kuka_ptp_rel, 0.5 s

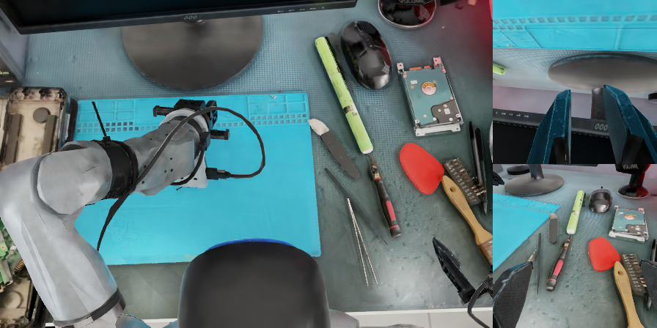R joints 18 -14 -71 -40 21 46 83, 162 -274 110, 88 40 -27, 40 -91 -3, 82. L joints -130 44 -142 -20 24 16 -23, 368 65 68, 68 -18 -71, 15 98 -11, 22. Camera -2 15 851, 33 -1 -94, -3 -100 0

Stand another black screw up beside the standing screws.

L: PTP_REL {A1 -8.18, A2 8.01, A3 -1.56, A4 4.05, A5 25.23, A6 -32.34, A7 20.95}
L: GRIP(22.2)
